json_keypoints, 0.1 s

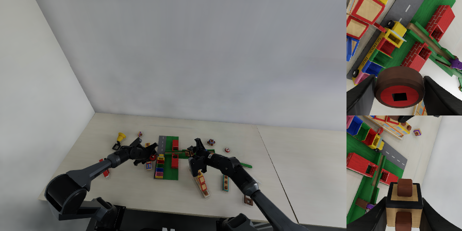R 263 -83 279, 54 56 -63, 58 30 76, 31. L 283 126 155, 33 -39 -86, 54 -67 51, 51. Camera -93 -7 906, 69 4 -72, 10 -99 3
{"right": {"points": [198.4, -150.6, 354.5, 248.7, -91.0, 259.9, 278.1, -75.9, 298.8]}, "left": {"points": [243.4, 173.0, 258.6, 302.2, 102.4, 173.6, 263.7, 149.8, 137.3]}}

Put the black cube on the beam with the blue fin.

{"right": {"points": [198.3, -150.6, 354.5, 257.5, -86.2, 271.8, 269.1, -80.3, 287.0]}, "left": {"points": [256.2, 186.9, 243.5, 290.1, 137.4, 138.5, 273.2, 159.6, 126.9]}}
